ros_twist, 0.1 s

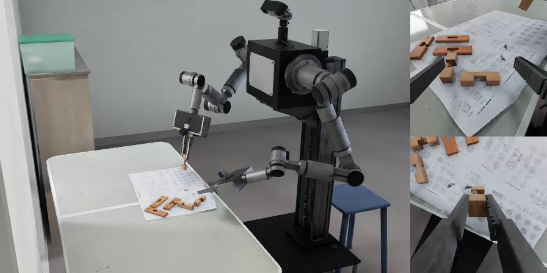R 421 1 144, 26 16 -95, 46 -89 -2, 18. L 398 184 76, 60 -68 -42, -76 -65 -1, 76. Camera 950 1674 864, -32 -88 -34, -94 35 0

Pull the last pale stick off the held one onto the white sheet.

right_twist: {linear: {x: 0.132, y: 0.097, z: -0.031}, angular: {x: 0.15, y: -0.70, z: 0.21}}
right_gripper: {position: 0.000}
left_twist: {linear: {x: 0.000, y: 0.000, z: 0.000}, angular: {x: 0.00, y: 0.00, z: 0.00}}
left_gripper: {position: 0.075}
